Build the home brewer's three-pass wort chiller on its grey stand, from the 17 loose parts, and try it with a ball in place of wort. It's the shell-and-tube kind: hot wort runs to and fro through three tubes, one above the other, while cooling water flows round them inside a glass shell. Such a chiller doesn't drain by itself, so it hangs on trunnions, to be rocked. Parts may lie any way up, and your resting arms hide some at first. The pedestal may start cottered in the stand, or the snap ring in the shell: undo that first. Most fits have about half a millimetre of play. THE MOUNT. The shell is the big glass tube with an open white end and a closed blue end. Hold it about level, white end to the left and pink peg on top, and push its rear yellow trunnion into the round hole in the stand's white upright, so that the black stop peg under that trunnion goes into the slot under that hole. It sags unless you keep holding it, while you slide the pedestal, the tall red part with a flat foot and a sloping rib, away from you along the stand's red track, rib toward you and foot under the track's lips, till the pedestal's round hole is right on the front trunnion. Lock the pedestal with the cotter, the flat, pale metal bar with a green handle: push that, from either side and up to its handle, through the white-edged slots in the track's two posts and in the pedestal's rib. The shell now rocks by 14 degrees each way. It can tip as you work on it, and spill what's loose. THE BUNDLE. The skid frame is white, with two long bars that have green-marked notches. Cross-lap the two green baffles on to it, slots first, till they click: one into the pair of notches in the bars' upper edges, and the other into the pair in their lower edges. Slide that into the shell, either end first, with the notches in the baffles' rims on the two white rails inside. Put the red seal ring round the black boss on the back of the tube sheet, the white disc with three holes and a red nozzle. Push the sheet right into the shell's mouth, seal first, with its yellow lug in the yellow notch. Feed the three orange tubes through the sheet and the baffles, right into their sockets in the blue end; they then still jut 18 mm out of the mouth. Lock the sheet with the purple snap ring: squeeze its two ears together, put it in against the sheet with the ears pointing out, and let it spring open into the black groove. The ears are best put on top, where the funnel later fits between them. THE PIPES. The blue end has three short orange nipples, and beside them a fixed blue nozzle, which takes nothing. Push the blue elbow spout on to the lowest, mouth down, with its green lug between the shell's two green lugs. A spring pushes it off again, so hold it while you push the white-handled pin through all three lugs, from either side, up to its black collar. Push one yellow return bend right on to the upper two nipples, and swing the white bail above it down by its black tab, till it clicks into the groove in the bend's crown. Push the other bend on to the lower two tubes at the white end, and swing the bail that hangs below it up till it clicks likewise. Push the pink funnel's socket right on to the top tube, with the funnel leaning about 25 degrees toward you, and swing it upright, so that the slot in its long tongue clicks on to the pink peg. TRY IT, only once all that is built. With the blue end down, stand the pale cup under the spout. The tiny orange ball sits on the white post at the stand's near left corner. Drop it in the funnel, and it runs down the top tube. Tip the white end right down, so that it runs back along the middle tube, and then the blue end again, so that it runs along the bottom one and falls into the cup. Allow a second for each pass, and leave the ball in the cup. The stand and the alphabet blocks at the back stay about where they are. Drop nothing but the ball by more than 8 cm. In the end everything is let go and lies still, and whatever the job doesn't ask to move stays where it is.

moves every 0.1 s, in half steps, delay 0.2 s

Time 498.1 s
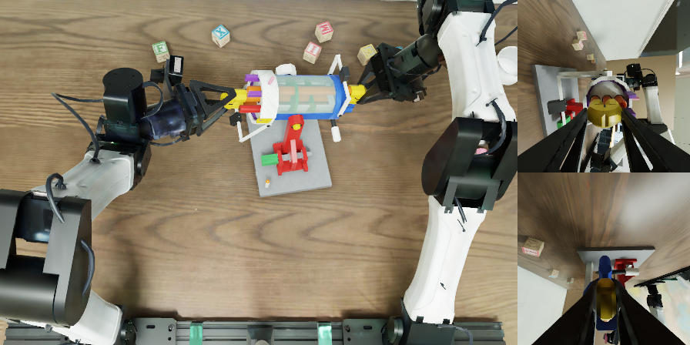C572 R557686354445582488520498402022 L498668339590519540520402501045

R490494498 L509512500
R491494500 L509512500
R491494500 L509512500
R491494500 L509512500
R491494500 L509512500
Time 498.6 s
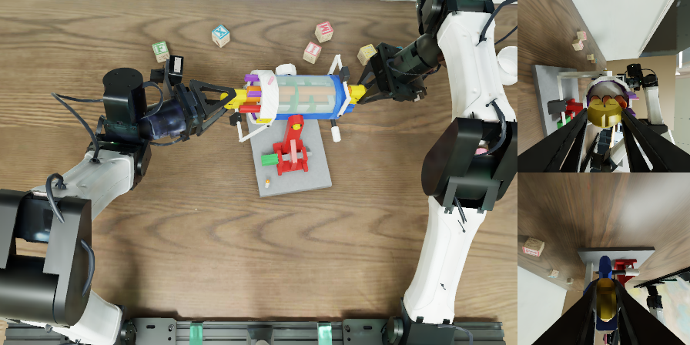C572 R557686354446583488520499402022 L498668339590519540520402501045

R491494500 L509512500
R496494500 L505510498
R500496500 L501510498
R504496500 L496510498498500499490
R508496502 L492508498
R508496502 L492510498
R508496502 L492508498
R508496502 L494508499
R508496502 L494508499
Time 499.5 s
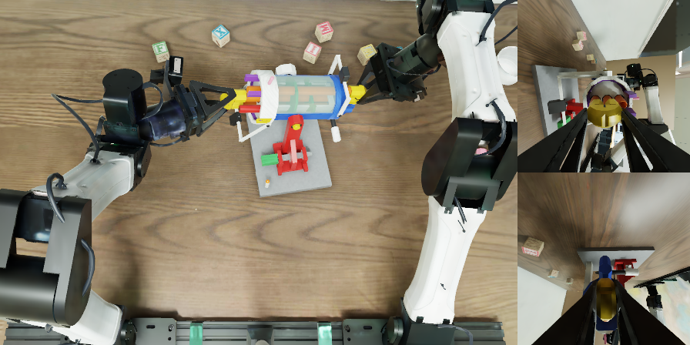C572 R557686354445583487520498402022 L498668339590518540520402500045

R508496502 L494508499
R508496502 L494508499
R507496503 L495508497
R508498506 L497506496
R508500506 L499504497
R508502506
